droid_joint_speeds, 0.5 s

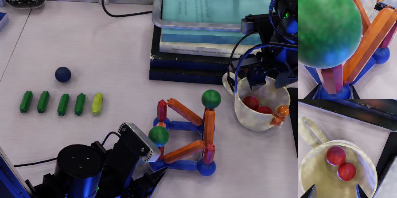R joints 13 120 108 -68 -1 -3, 432 -191 95, 14 6 -99, 29 -96 -1, 43. L joints -46 113 28 66 -1 2, 297 -5 20, 65 -67 -37, -71 -70 0, 34. Camera -41 -26 609, 63 6 -77, 10 -100 0

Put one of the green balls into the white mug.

[0.07, -0.15, -0.07, -0.03, -0.23, -0.59, 0.44, 0.00, 0.00, 0.00, 0.00, 0.00, 0.00, 1.00]
